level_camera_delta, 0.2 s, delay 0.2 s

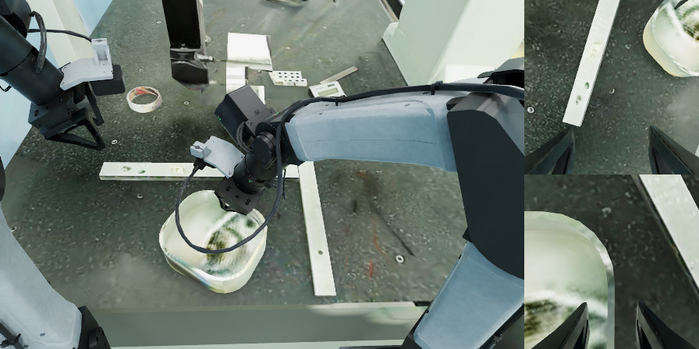R -39 494 349, -38 91 19, 44 0 90, 39. L -256 366 388, 35 93 11, 33 -2 -94, 60. Camera 553, 3 77 64, 100 -4 0

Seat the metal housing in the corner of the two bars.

R505515496498502498499 L500500500500500500501
